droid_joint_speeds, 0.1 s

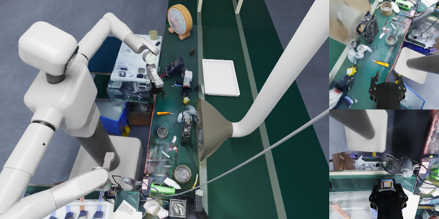R joints 92 92 -126 -131 1 33 55, 208 -317 46, 0 7 -100, 100 6 0, 44. L joints -100 76 115 -113 -57 39 -33, 385 215 125, 22 -45 -87, -90 -44 0, 57. Camera 488 -525 1099, -5 56 -83, 100 8 0

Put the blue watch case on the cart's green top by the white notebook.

[-0.02, -0.02, -0.02, 0.01, 0.02, 0.03, -0.04, 0.53, 0.00, 0.00, 0.00, 0.00, 0.00, 0.00, 0.00, 0.18]
